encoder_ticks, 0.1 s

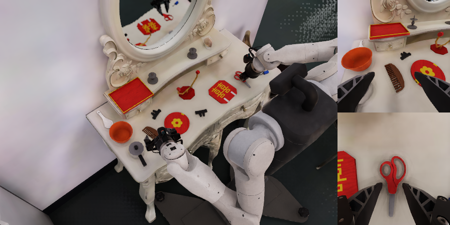R joints -56 -11 29 -121 119 30 -55, 353 -293 164, 34 -3 -94, -7 -100 0, 43. L joints 118 -80 -123 -134 5 50 -50, 352 294 250, 77 -24 -59, -28 -96 2, 82. Camera -124 614 1357, 41 -33 -85, -63 -77 0
1414,1920,2378,669,3407,2394,1425,43,3385,1140,649,523,2099,2619,1476,82

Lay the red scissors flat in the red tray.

1411,1914,2375,680,3400,2393,1431,44,3385,1140,649,523,2099,2619,1476,82
